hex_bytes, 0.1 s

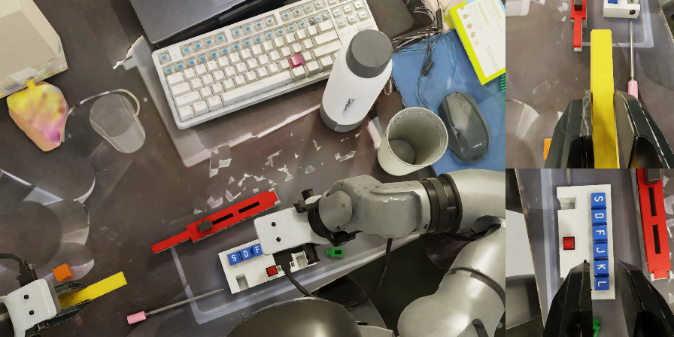R 43 893 82, -47 87 -17, -31 2 95, 19. L -235 880 3, 73 61 31, 40 -2 -92, 18. Camera 984, 0 98 20, 100 0 0

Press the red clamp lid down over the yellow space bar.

83A86184B8177EE7E2A05800800800800800800F5D
